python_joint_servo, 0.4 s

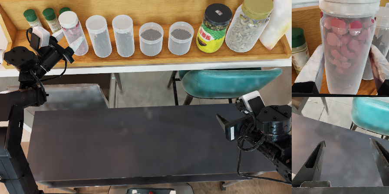R joints 22 75 -49 12 1 1, 278 -215 135, 75 32 -58, 39 -92 -1, 68. L joints 4 125 -65 -63 -40 -6, 525 255 182, 79 -60 9, -61 -80 2, 57. Camera 6 15 776, 45 1 -89, 2 -100 -1
right.servo_j([0.377, 1.306, -0.857, 0.204, 0.021, 0.012])
right.gripper.move(0.068)
left.servo_j([0.069, 2.177, -1.139, -1.097, -0.698, -0.109])
left.gripper.move(0.057)

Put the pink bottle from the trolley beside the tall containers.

right.gripper.move(0.069)
left.servo_j([0.071, 2.206, -1.082, -1.187, -0.686, -0.107])
left.gripper.move(0.016)
